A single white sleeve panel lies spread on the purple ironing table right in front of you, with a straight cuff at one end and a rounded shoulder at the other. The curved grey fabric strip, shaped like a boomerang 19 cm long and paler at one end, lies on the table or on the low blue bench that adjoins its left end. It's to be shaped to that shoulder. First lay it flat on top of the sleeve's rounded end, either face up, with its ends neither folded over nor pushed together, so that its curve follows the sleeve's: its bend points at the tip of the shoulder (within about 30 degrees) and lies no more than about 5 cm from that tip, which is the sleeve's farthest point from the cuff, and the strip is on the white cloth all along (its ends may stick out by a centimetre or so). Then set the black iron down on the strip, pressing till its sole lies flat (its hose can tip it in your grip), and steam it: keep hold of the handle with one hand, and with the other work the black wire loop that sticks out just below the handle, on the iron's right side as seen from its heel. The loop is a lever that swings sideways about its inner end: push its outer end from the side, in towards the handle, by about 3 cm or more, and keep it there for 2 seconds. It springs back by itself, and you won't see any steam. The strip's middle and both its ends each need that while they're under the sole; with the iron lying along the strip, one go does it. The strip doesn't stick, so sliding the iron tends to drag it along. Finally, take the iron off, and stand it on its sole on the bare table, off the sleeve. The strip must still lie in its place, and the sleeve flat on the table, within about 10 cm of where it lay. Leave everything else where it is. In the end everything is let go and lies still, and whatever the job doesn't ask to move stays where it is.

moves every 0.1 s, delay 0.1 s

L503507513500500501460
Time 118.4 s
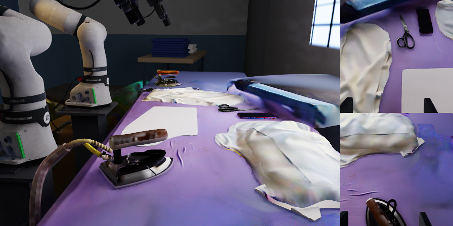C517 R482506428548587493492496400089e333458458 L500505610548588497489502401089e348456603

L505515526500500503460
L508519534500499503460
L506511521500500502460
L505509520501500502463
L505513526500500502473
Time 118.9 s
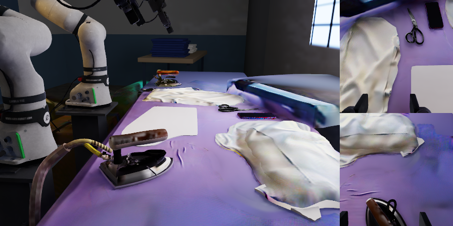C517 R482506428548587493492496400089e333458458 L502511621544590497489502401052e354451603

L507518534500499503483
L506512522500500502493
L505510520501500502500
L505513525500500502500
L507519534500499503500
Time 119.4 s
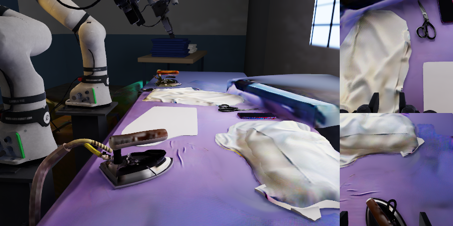C517 R482506428548587493492496400089e333458458 L504519634540592497490502400030e362445604

L507511522
L506509520501500502500
L504513525500500502500
L506519534500500503500
L507512522
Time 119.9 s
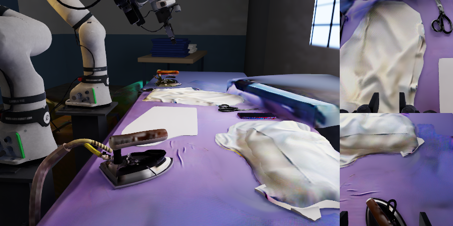C517 R482506428548587493492496400089e333458458 L507527648536593498491501400030e373438608

L507509519500500502500
L506512525500499503500
L507519534500499504500
L508512521
L506510519500500501500
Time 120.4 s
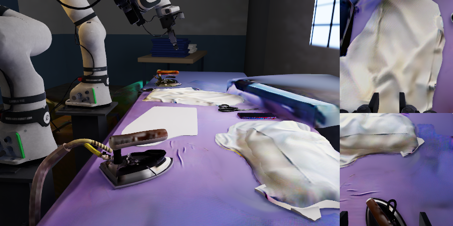C517 R482506428548587493492496400089e333458458 L510534661531595499492501400030e387433612

L505512525500500502500
L507519533500500503500
L509513520
L507510519499500501500
L505512525499500502500
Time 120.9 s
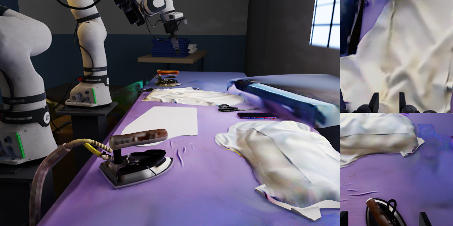C517 R482506428548587493492496400089e333458458 L512541673527596499492501400030e401431616

L506518534500499504500
L508513520
L507510519500500501500
L504512526499500501500
L506518534500500503500
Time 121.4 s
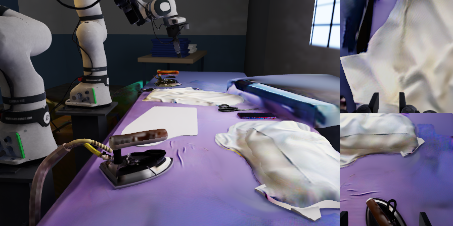C517 R482506428548587493492496400089e333458458 L514547685523597499493501400030e415431618

L509513519
L508511518500500502500
L504512525499499502500
L505518534499499504500
L508513521
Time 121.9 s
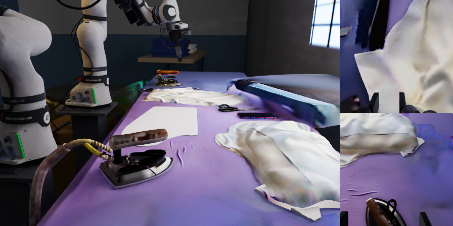C517 R482506428548587493492496400089e333458458 L517555699518598500494501400030e433435619

L508510519500500502500
L505511525
L506518533500500503500
L507514521
L508510519499500502500
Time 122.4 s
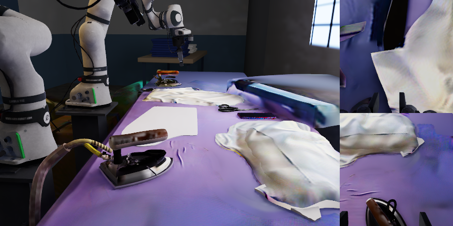C517 R482506428548587493492496400089e333458458 L520563712514599500495501400030e449444624

L506511524499500502500
L505519534499500503500
L508515521
L508510519500500501500
L506510524500499502500
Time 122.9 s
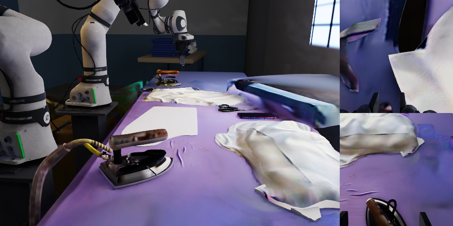C517 R482506428548587493492496400089e333458458 L523570724510600500495500400030e460454631

L506518533499499504500
L506515522
L508510520500500502500
L507510523500499502500
L506518531500499503500
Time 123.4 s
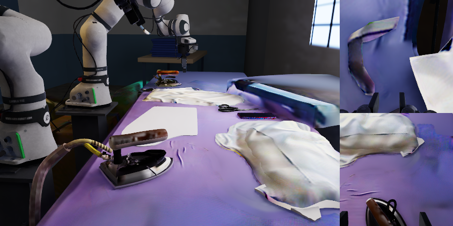C517 R482506428548587493492496400089e333458458 L525576736505600500496501400030e465464639

L505515523
L506508517499500501500
L505505513499500502500
L504509516
L504509513
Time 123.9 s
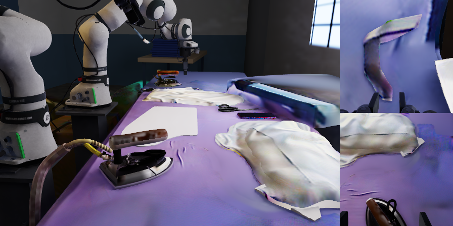C517 R482506428548587493492496400089e333458458 L527583747501600500496500400030e468477648

L503504509500499501500
L502502507
L502504507
L502505507
L501504507
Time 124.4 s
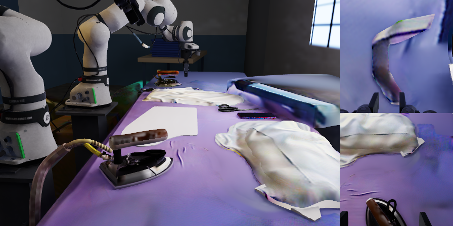C517 R482506428548587493492496400089e333458458 L528585751500600500497500400030e469483652

L502503506500500501500
L502502504
L502501502
hold
hold
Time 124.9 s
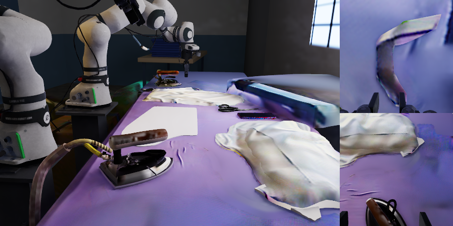C517 R482506428548587493492496400089e333458458 L529587754499600501497501400030e468487654

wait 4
L506514500
L512527500
L513529501
L511523503
L509516502
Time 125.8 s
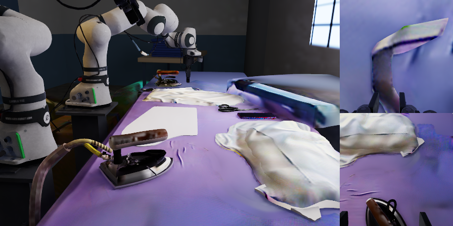C517 R482506428548587493492496400089e333458458 L533596753499600500497500400030e469495657

L508517500
L507517500
L505509501
L503506502
L501507501
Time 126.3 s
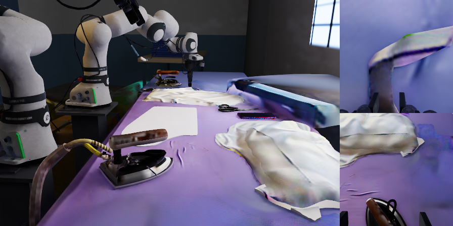C517 R482506428548587493492496400089e333458458 L536604754499600500497500400030e469503659

L501508500
L501507500
L501506501
L501507501
L501506501
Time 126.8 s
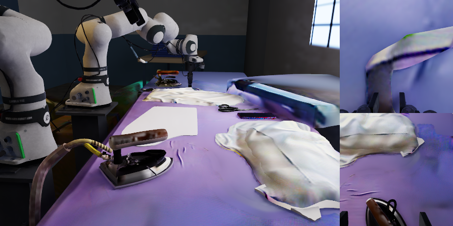C517 R482506428548587493492496400089e333458458 L536607754499600500497500400030e469506659

L501504500
L501503500
L500503500
L500503500
L500503499
L500503499
L500503499
L500503499
L500503499
L500503499
L500503499
L500503499
L500503499
L500504499500500500471
L500505499500500500471
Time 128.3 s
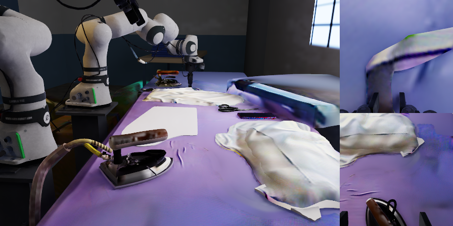C517 R482506428548587493492496400089e333458458 L536608754499600500497500400029e468507660

L500505499499500500472
L500504497499500500482
L500504498499500500491
L500504498500500500491
L500504498500500500491
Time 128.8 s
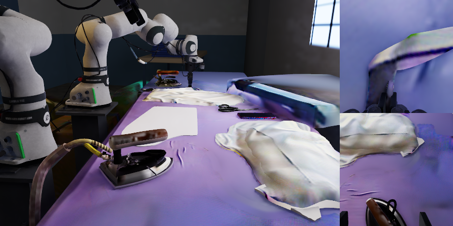C517 R482506428548587493492496400089e333458458 L536607754499600500497500400010e468507660

L500504498
L500504498
L500504498
L500504498
L500504498
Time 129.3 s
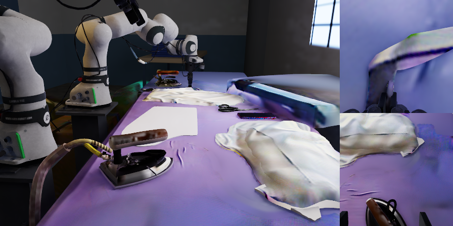C517 R482506428548587493492496400089e333458458 L536607754499600500497500400010e468506660

L500504498
L500504498
L500504498
L500504498
L500504498
L500504498
L500504498
L500504498
L500504498
L500504498
L500504498
L500504498
L500504498
L500504498
L500480496500506500491
L499455494500512500491
L498435493500514500491
L495435492499514501491
